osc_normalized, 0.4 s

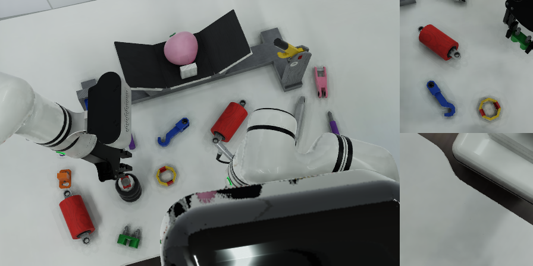R 223 -38 54, 9 5 -99, -55 83 0, 38. L 307 129 121, -1 -34 -94, -98 18 -6, 17. Camera 16 71 922, 36 -9 -93, -24 -97 0

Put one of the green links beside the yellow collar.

[0.072, 0.236, -0.018, 0.015, -0.010, -0.433, 1.00, 0.000, 0.000, 0.000, 0.000, 0.000, 0.000, 0.39]
